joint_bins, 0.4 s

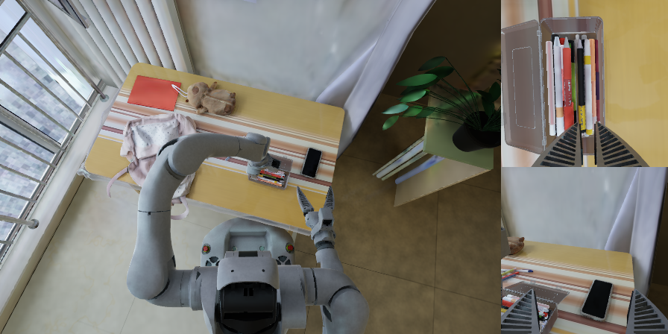R joints -128 3 9 -162 5 -16 6, 335 -265 198, 93 -1 -38, 0 -100 1, 119. L joints -58 -1 131 -88 -69 40 -34, 443 -40 60, 0 -1 -100, -96 30 0, 17. Camera 52 2 1277, 33 -1 -94, -1 -100 1

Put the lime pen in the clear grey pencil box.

128 128 128 128 128 128 128 252 122 130 126 125 127 129 125 36
